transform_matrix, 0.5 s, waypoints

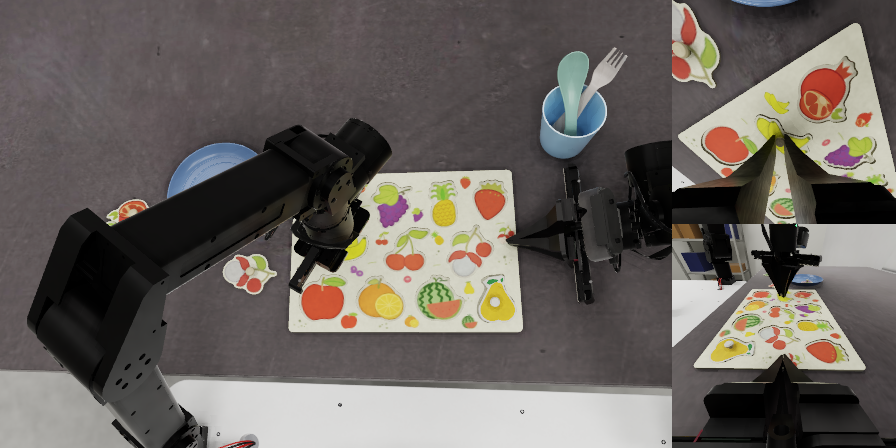R 266 -110 13, -3 93 -37, 100 3 0, 0. L 254 115 20, -3 1 -100, 88 -47 -3, 11. Camera -3 1 842, 33 14 -93, 4 -99 -13
right matrix: -0.009 1.000 -0.029 0.266 0.368 0.031 0.930 -0.110 0.930 -0.002 -0.368 0.013; gripper: 0.000
left matrix: 0.475 0.880 -0.025 0.254 0.880 -0.475 0.015 0.115 0.001 -0.029 -1.000 0.020; gripper: 0.011

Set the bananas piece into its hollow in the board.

right matrix: -0.006 1.000 -0.021 0.266 0.409 0.022 0.912 -0.113 0.913 -0.003 -0.409 0.005
left matrix: 0.482 0.876 -0.022 0.256 0.876 -0.482 0.013 0.115 0.000 -0.026 -1.000 0.018; gripper: 0.026
